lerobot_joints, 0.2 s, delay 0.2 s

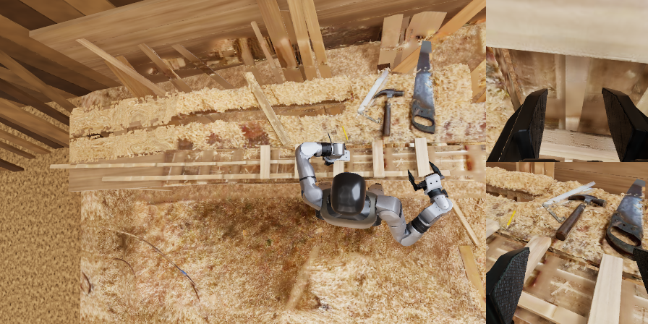R joints 25 -20 -65 -41 29 42 74, 163 -258 204, 84 42 -33, 44 -90 -1, 79. L joints -90 33 -99 -8 -82 81 0, 195 114 36, -7 26 -96, -99 -11 4, 42. Camera 5 4 1690, 9 30 -95, 10 -95 -30
{"right_j1.pos": 24.9, "right_j2.pos": -19.6, "right_j3.pos": -64.8, "right_j4.pos": -40.8, "right_j5.pos": 29.0, "right_j6.pos": 41.8, "right_j7.pos": 73.6, "right_grip.pos": 96, "left_j1.pos": -89.9, "left_j2.pos": 33.4, "left_j3.pos": -98.8, "left_j4.pos": -7.6, "left_j5.pos": -81.9, "left_j6.pos": 81.0, "left_j7.pos": -0.5, "left_grip.pos": 52}

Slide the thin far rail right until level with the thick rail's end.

{"right_j1.pos": 27.7, "right_j2.pos": -21.5, "right_j3.pos": -59.2, "right_j4.pos": -46.8, "right_j5.pos": 29.5, "right_j6.pos": 41.9, "right_j7.pos": 69.3, "right_grip.pos": 89, "left_j1.pos": -94.6, "left_j2.pos": 40.0, "left_j3.pos": -99.1, "left_j4.pos": -14.3, "left_j5.pos": -89.4, "left_j6.pos": 79.6, "left_j7.pos": 3.5, "left_grip.pos": 59}
